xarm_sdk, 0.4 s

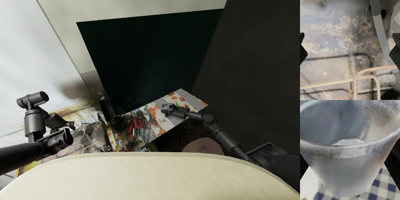R 660 -122 31, 55 72 -41, 79 -61 0, 59. L 472 621 -10, 4 -7 -100, 40 -91 7, 75. Base. Camera 115 -1 719, 68 0 -73, 0 -100 0
right.set_servo_cartesian([659.6, -122.4, 31.1, -179.6, -65.7, 52.2])
right.set_gripper_position(646)
left.set_servo_cartesian([471.7, 621.2, -9.6, 175.7, -0.4, 23.7])
left.set_gripper_position(826)
base.move(0.0, 0.0, 0.0)

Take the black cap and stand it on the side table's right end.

right.set_servo_cartesian([661.4, -123.2, 24.9, -180.4, -65.7, 52.6])
right.set_gripper_position(536)
left.set_servo_cartesian([465.2, 629.6, -18.2, 178.8, -1.2, 20.0])
left.set_gripper_position(584)
